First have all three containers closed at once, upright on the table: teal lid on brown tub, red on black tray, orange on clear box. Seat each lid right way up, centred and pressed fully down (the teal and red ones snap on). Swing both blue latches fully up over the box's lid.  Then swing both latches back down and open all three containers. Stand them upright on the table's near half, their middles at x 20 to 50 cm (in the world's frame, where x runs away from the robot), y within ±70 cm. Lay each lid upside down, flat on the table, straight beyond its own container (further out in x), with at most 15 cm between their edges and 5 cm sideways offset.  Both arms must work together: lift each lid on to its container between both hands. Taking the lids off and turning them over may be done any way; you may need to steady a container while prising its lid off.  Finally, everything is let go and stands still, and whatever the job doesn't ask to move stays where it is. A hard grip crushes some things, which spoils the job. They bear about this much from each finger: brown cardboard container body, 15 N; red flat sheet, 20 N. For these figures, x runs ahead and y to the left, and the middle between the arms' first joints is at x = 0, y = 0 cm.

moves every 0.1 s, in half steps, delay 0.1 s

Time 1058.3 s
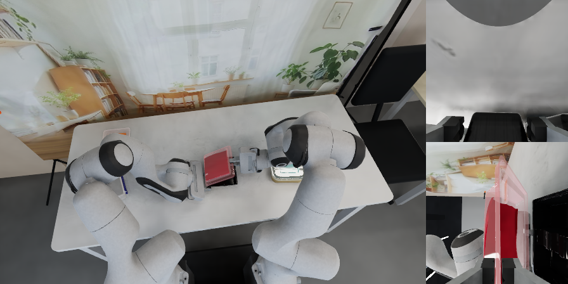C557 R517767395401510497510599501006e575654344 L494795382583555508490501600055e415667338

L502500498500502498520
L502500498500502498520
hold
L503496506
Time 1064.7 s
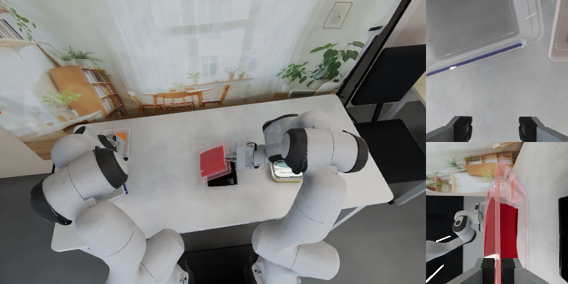C557 R512756395400509496509600500006e571647337 L395769395534594503491500600041e420644314

hold
hold
hold
hold
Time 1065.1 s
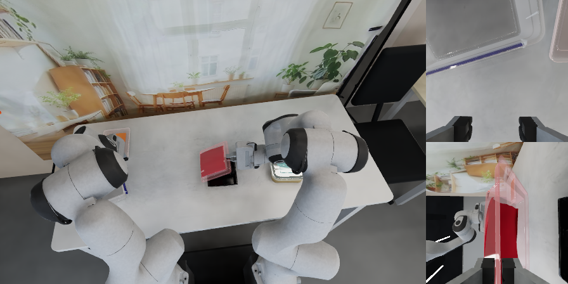C557 R512756395401510497510600500006e571647337 L395769396535594503491500600041e420644314

hold
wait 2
R493474511504500484500
R486448523507502469500
R477436532510502455500
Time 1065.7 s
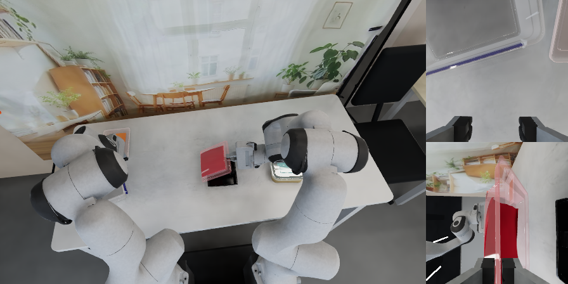C557 R513756396401513497513599501006e570646335 L395769396535594503491500600041e420644314

R470430535513502447500
R467438533513500443500
R467450531513500443500
R471462529512498443500
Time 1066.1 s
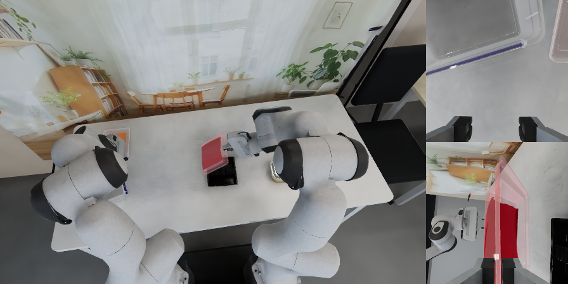C557 R509747403407537501537592508006e563638324 L395769396535594503491500600041e420644314

R477472530510498443500
R479476534509496445500
R476476540509496445500
R474480546511496447500
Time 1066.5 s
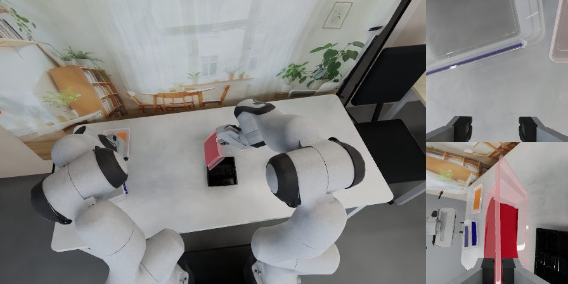C557 R506743407422563505563577513006e556634315 L395769396535594503491500600041e420644314

R471482547511496447500
R469490547509496447500
R469496549509498447500
R469504549509498447500
